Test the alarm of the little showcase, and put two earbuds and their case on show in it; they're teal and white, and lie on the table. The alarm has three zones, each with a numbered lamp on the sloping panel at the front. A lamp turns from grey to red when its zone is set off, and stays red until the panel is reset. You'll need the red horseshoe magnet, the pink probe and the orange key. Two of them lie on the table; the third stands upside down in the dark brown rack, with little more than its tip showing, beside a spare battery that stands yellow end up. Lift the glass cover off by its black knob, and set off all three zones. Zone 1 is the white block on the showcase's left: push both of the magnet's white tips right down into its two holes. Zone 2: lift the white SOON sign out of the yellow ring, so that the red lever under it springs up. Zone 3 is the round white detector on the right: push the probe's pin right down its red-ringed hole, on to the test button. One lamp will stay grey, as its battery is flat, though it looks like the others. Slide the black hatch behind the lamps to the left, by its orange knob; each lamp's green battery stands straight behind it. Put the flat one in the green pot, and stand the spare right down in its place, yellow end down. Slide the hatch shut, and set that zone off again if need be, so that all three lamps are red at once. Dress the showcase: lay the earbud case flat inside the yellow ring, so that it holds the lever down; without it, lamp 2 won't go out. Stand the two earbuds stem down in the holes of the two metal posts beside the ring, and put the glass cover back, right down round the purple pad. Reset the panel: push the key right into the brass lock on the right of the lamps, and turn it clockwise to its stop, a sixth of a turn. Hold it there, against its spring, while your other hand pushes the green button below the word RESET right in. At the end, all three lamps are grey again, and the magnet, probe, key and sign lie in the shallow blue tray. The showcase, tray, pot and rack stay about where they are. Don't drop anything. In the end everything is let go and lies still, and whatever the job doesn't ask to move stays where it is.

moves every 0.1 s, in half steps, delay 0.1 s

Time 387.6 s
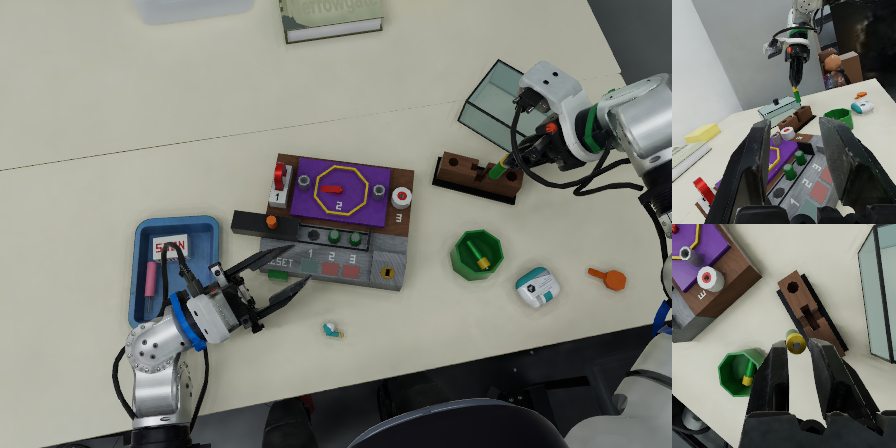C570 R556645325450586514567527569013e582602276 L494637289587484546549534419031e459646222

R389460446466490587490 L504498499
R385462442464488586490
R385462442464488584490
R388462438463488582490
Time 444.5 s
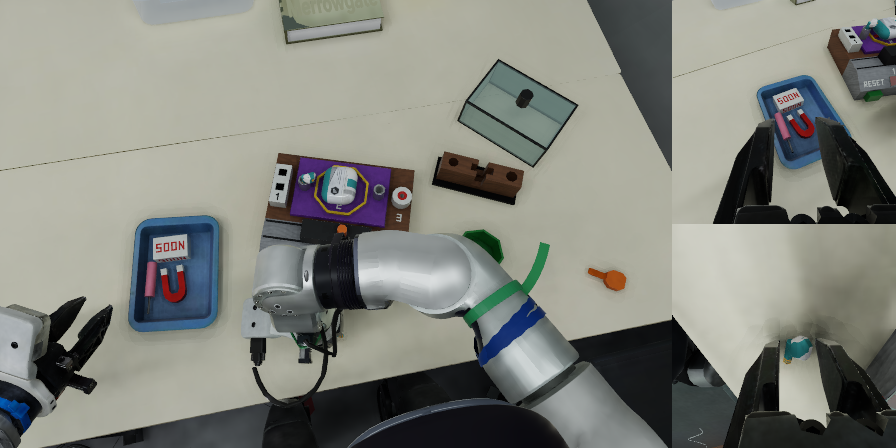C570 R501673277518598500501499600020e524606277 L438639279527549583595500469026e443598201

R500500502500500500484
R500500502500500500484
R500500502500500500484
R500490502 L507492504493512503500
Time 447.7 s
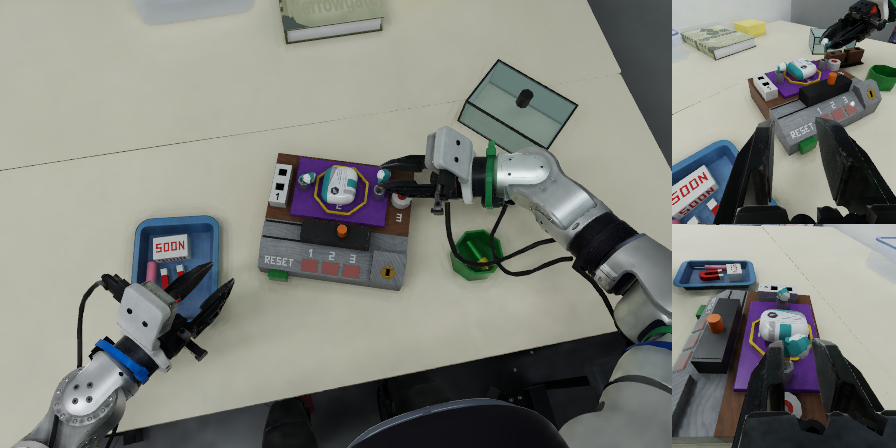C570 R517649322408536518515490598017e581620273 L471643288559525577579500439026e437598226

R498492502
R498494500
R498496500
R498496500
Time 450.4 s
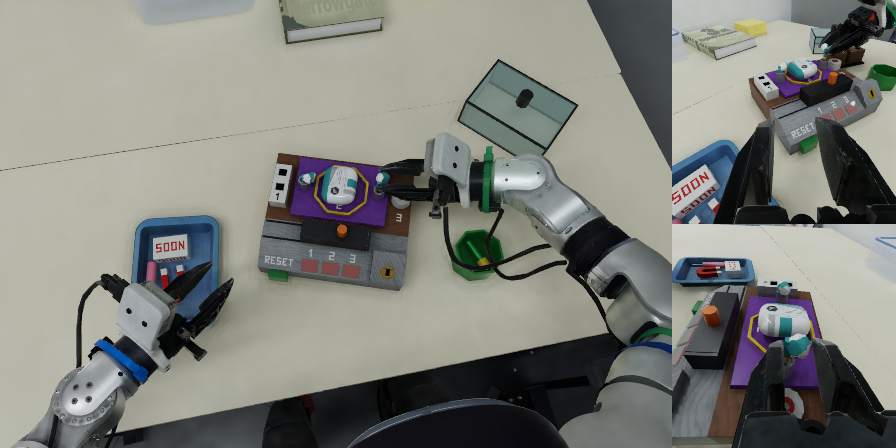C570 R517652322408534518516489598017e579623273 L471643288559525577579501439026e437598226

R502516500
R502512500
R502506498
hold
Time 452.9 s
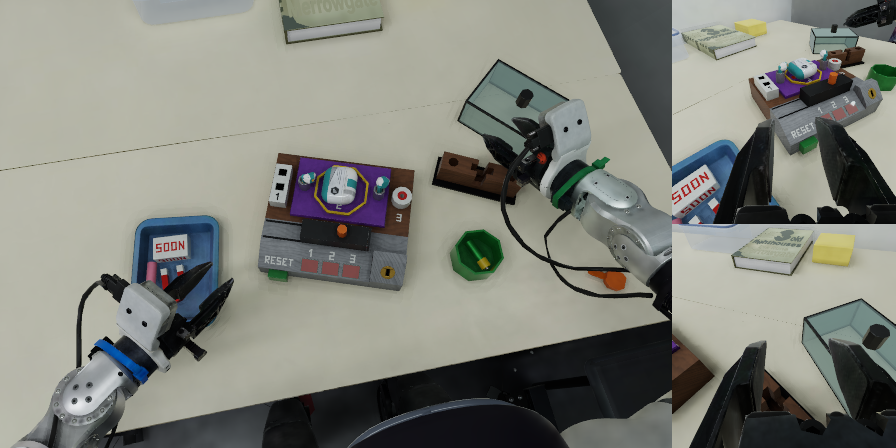C570 R560648341457540581589504545042e593614262 L471643288559525577579501439026e437598226

R579524553484556489500e476522528
R562520537490538488500
R538504522496520491500
R520500510499508496500
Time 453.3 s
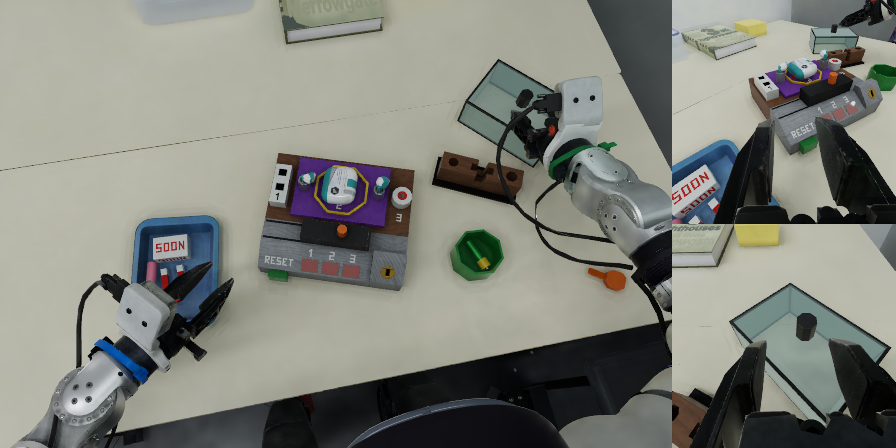C570 R571652349485548586599501516042e590616266 L471643288559525577579501439026e437598226

R509498504
R505496503
R505496503
R504496503
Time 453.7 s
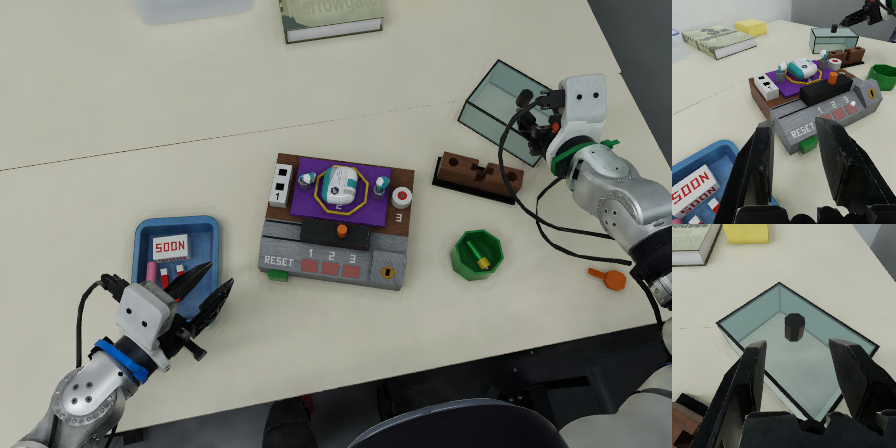C570 R573653350488549586599500514042e589617267 L471643288559525577579501439026e437598226

R504496503
R502496502
hold
hold
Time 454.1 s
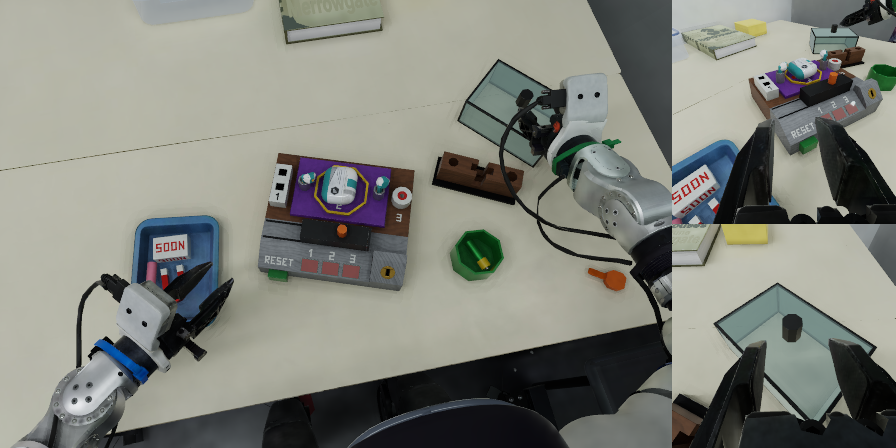C570 R573652350488549586599500514042e588617268 L471643288559525577579501439026e437598226

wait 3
R493516525
R488530549496500499500
R495536546495500497500
R513534525493502493500
R514526509495502493500
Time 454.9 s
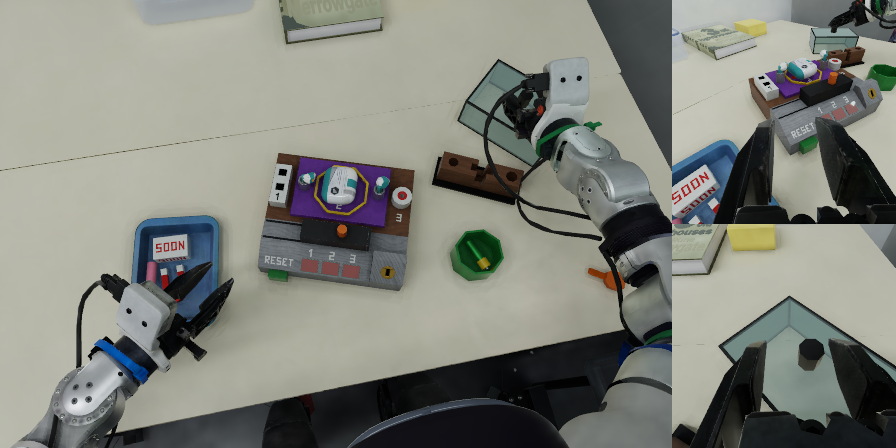C570 R570655358486549586599501515042e582619273 L471643288559525577579501439026e437598226

R505514507
R501506504
R500504502
R498504500
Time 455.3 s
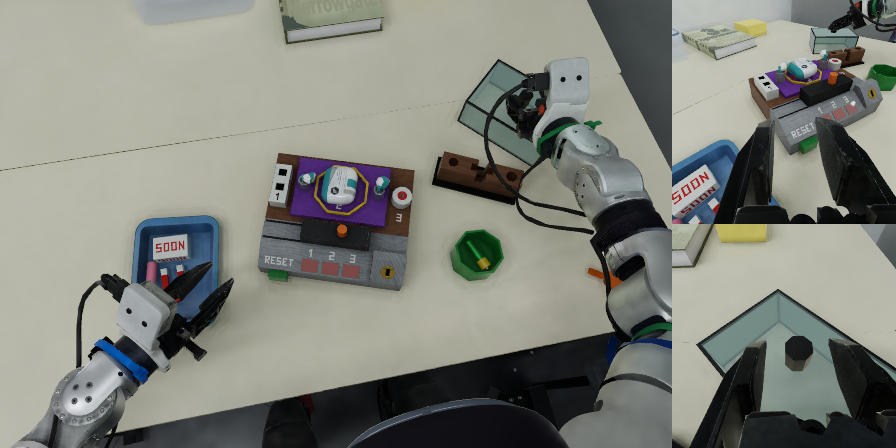C570 R572657359489550586599500513042e579620275 L471643288559525577579501439026e437598226

R496504499
R496502499
R496502499
R496502499
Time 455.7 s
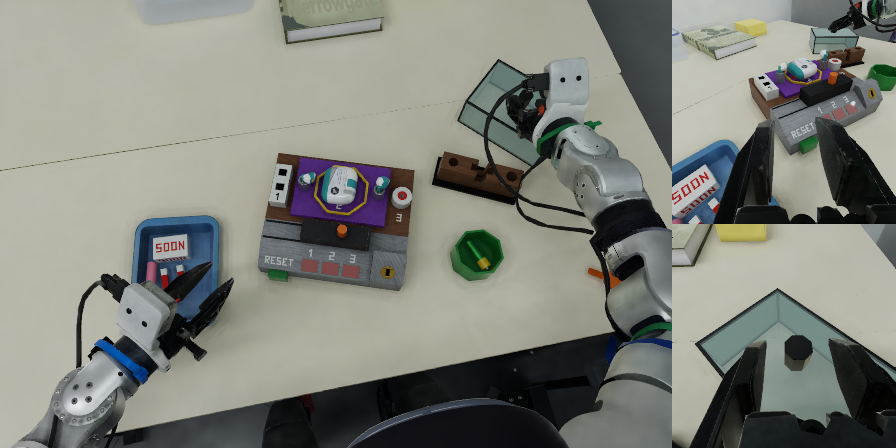C570 R572657359489550586599499514042e579620275 L471643288559525577579501439026e437598226

hold
hold
hold
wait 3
R500500500502500500460
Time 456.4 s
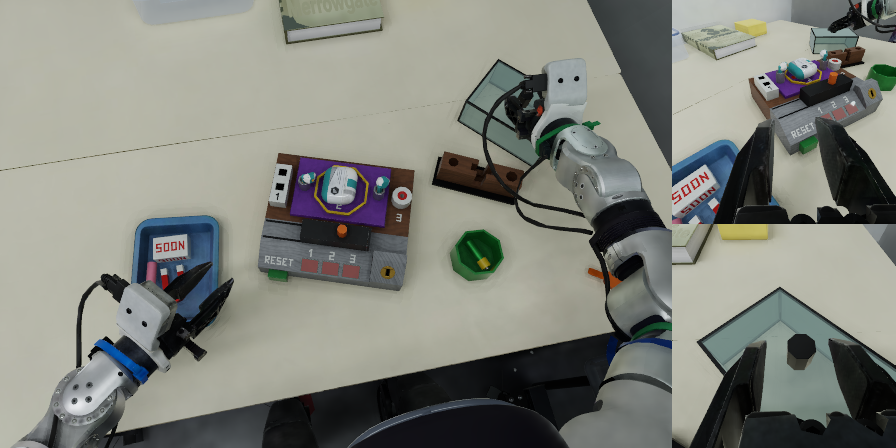C570 R571657359488551585599499514042e579620275 L471643288559525577579501439026e437598226

R500500500502500500460
R500500500500500500472
R500502498500500500483
R502504498500500500483
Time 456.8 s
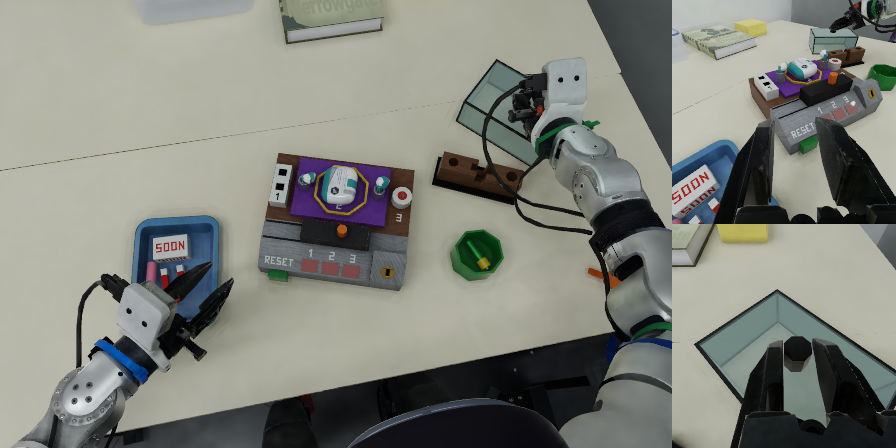C570 R571657359488550586599499514018e579620275 L471643288559525577579501439026e437598226

R500502498500500500483
R502492498
R502482498
R491462504497500495490
R483442513496502489490
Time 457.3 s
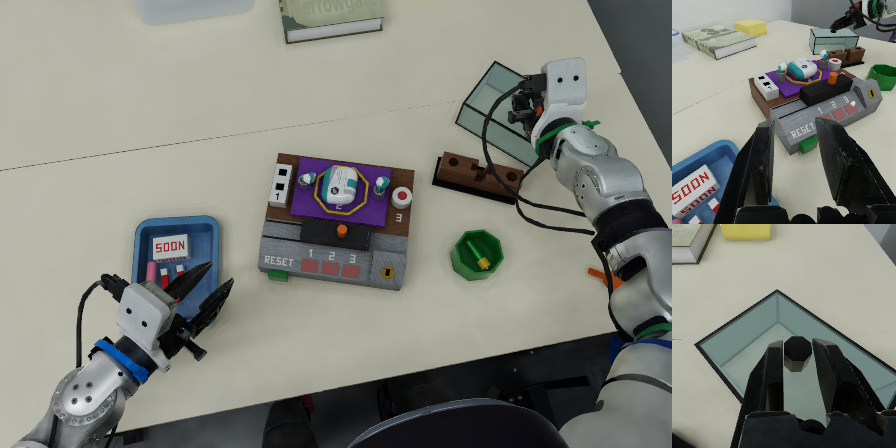C570 R571657358488551585599498515018e580619275 L471643288559525577579501439026e437598226

R445418507496502481490
R417408495497500477490
R390416471494494480490
R378422458493490484490
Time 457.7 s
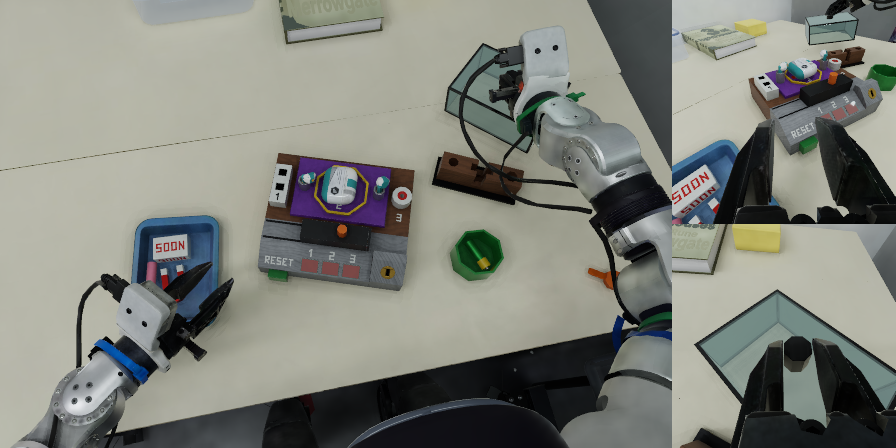C570 R561645358494555583598488515018e578613278 L471643288559525577579501439026e437598226

R371430445496484491490
R365432439496480497490
R369438430499476504490
R366442425500472510490
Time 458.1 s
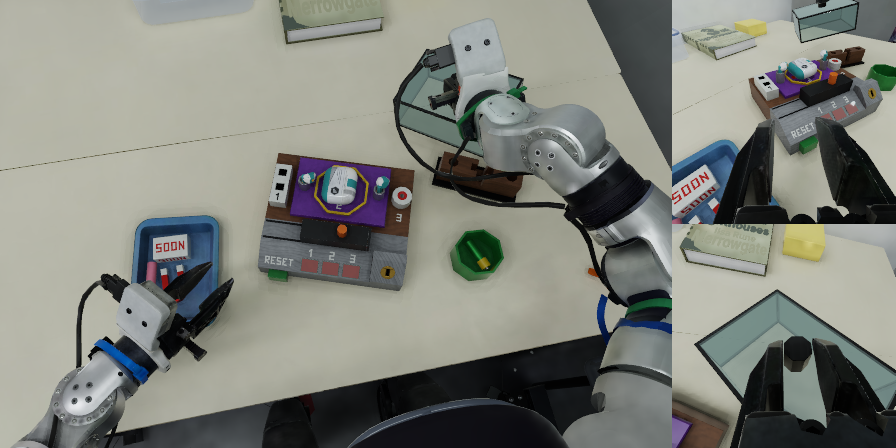C570 R539635349489560579595483526018e574610281 L471643288559525577579501439026e437598226

R368450417501464515490e463522511
R369456414502460519490e459532510
R385466415507458524490
R406476419509462524490
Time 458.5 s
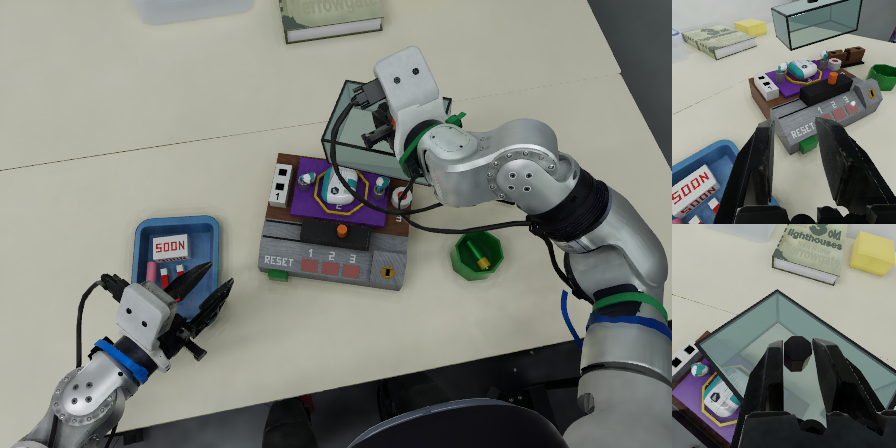C570 R516630334467560573588491547018e568614283 L471643288559525577579501439026e437598226

R431486439508472522490
R450486455508480520490
R479486483508492512490
R491484496507496507490e495514497
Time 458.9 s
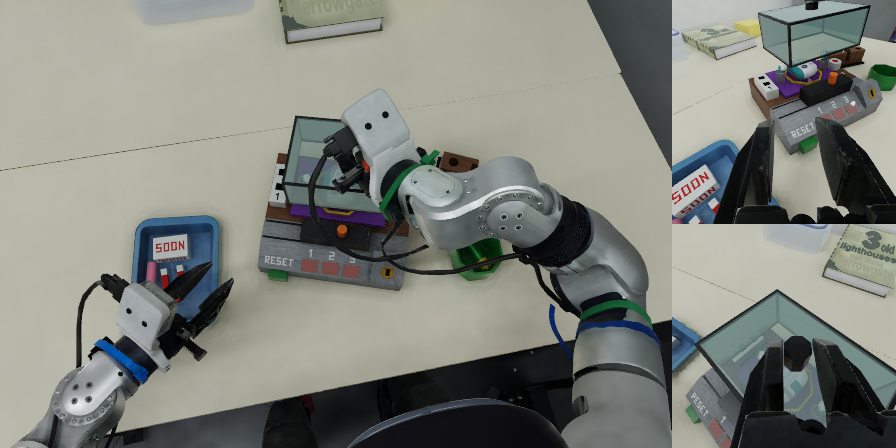C570 R505631323450555567579498561018e567619282 L471643288559525577579501439026e437598226

R493482503505500505490e492508500
R497486504
R501488504
R499488504
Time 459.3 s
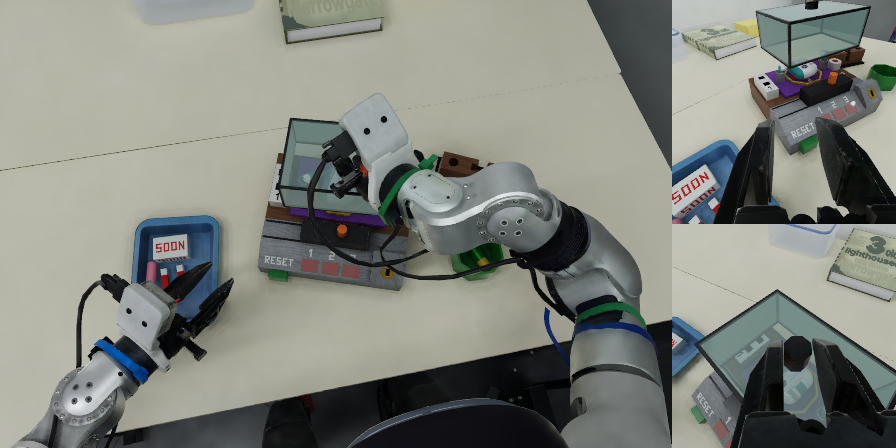C570 R504630323448553567579498562018e566620281 L471643288559525577579501439026e437598226

R499490504
R500492502
R498494502
R498496500
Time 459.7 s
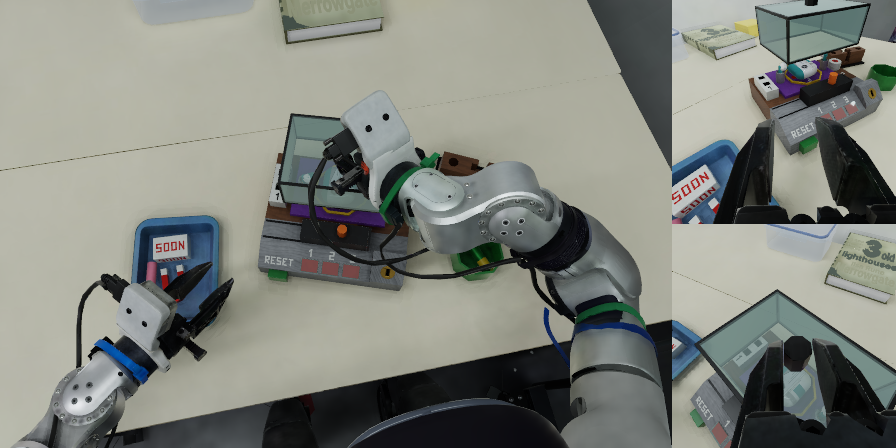C570 R504629323448552568579498561018e566620281 L471643288559525577579501439026e437598226

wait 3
R502506502502500502490
R503514507503502505490
R503524507
R503532505
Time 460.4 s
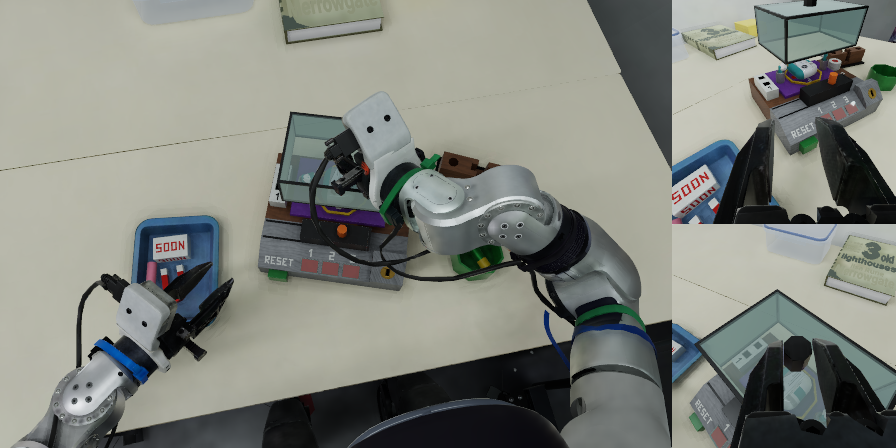C570 R504630324448550569580499560018e567622280 L471643288559525577579501439026e437598226

R500542500
R500552498
R498548498
R498540498
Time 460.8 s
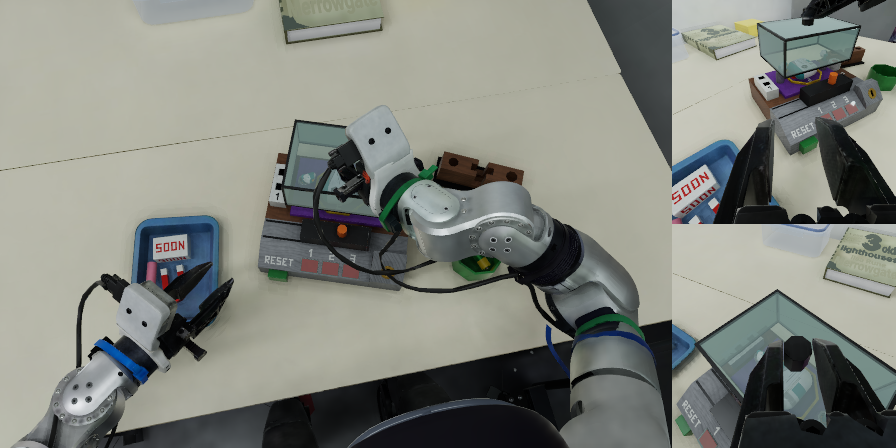C570 R505637324449550570580499560018e568626278 L471643288559525577579501439026e437598226

R498526498
R500516498
R499508496
R499508496
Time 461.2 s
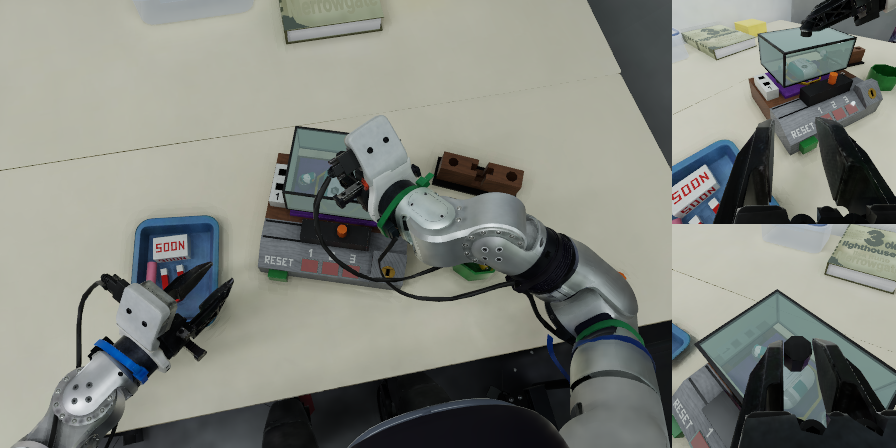C570 R505640324448549570580499560018e568627277 L471643288559525577579501439026e437598226

R499508496
R499508496
R500506498
R500504498
hold
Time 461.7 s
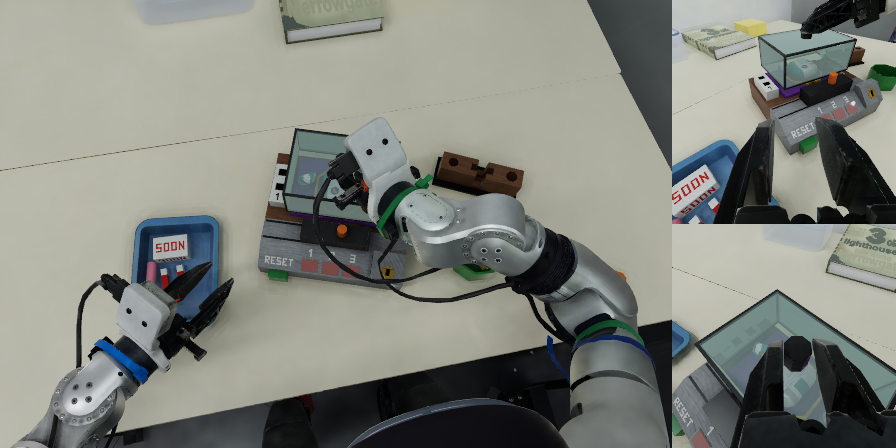C570 R505640324448550570580499560018e568628277 L471643288559525577579501439026e437598226

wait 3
R500502500
R498504500
R498508500
R498512500
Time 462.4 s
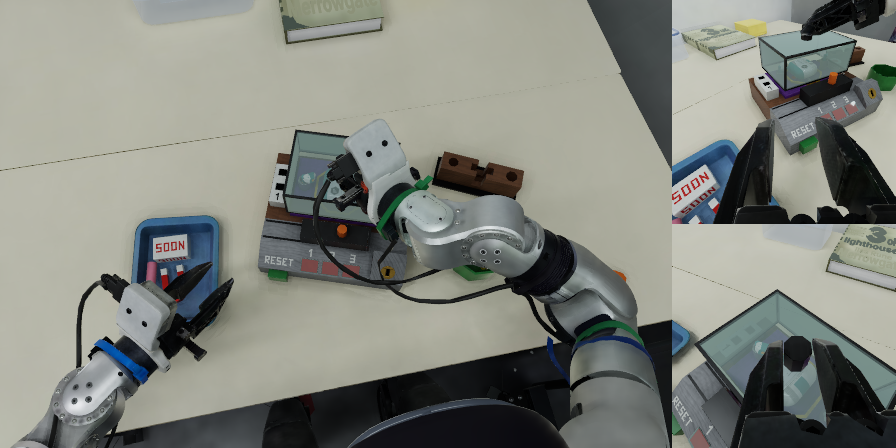C570 R504641324448550570580499560018e568628276 L471643288559525577579501439026e437598226

R502512500
R502512502
R502510502
R502510502
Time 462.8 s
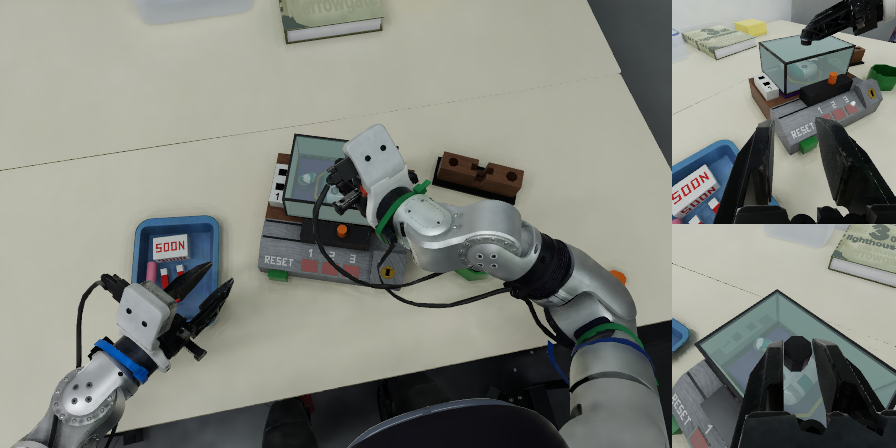C570 R504643324448550570580499560018e568629276 L471643288559525577579501439026e437598226

R502508502
R502508502
R502510502
R502512502
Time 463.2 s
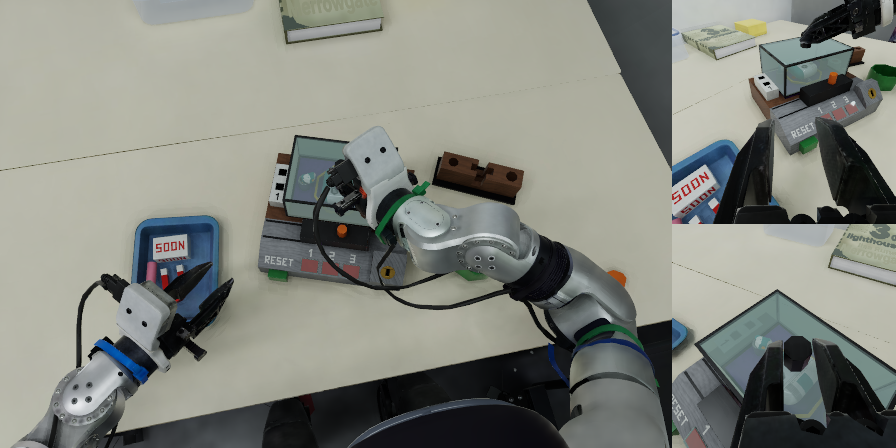C570 R504644324448549570580499560018e568630275 L471643288559525577579501439026e437598226

R502512502
R502512502
R502510500
R502508500
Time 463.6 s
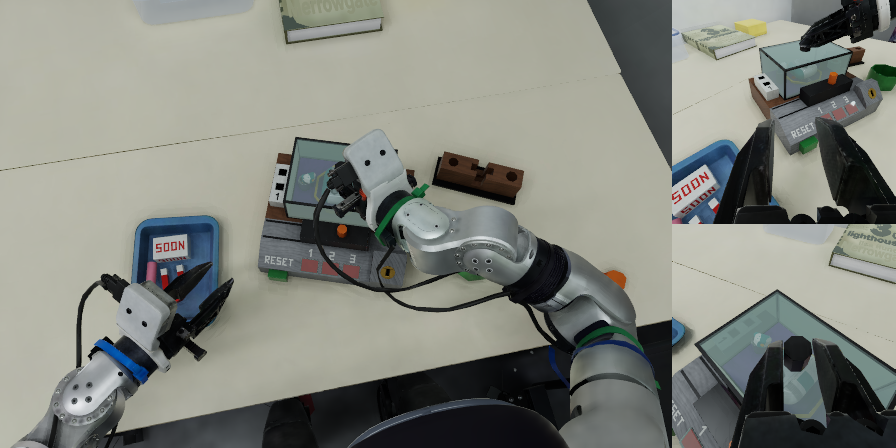C570 R504645324448549570580499560018e568630275 L471643288559525577579501439026e437598226

R502508500
R502508500
R502508500
R502508500
R502506498
R502506498
R502506498
R502506498
R502506498
R502506498
R502504500
R500500500
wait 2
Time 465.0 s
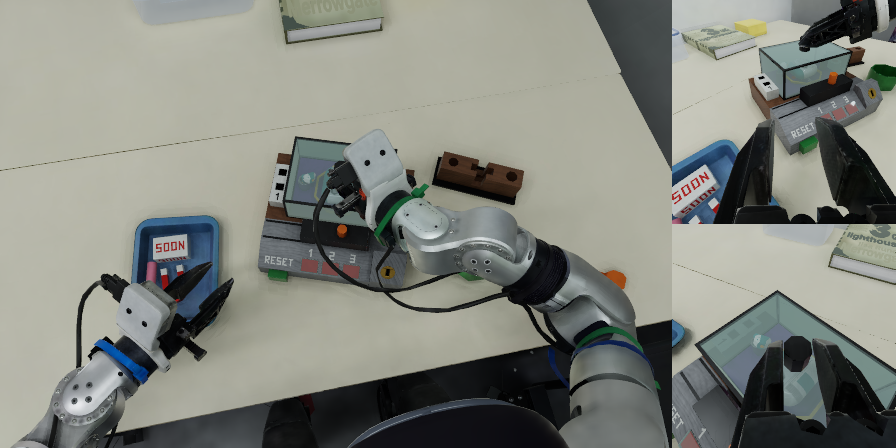C570 R504645324448549570580499560018e568630275 L471643288559525577579501439026e437598226

hold
hold
R498500498500500500527
R500500498500500500527
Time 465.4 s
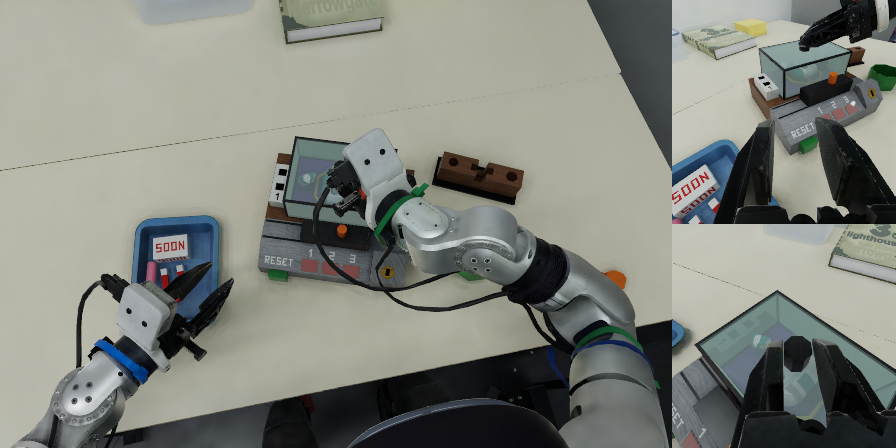C570 R504646324448549570580499560020e568630275 L471643288559525577579501439026e437598226

R498494500502500502522
R498490500503498505505
R501482494
R506478491
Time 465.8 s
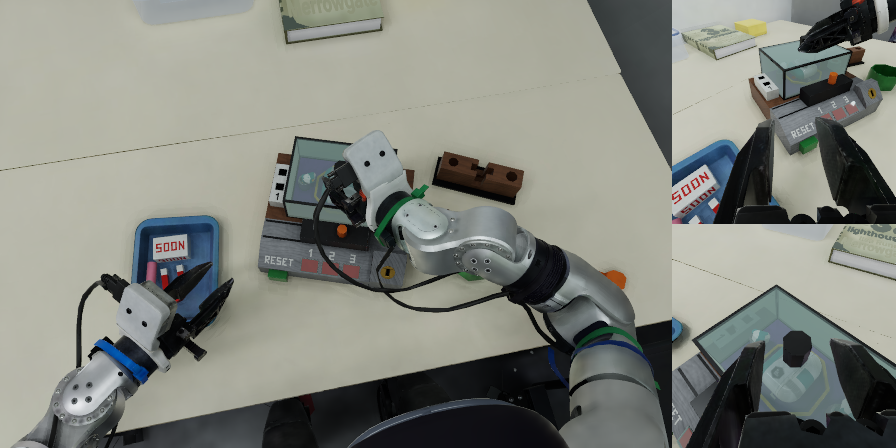C570 R505646324448550570580499560044e569630275 L471643288559525577579501439026e437598226

R514470480
R524468474498500500500
R551472460493492496500
R576480450487484493500
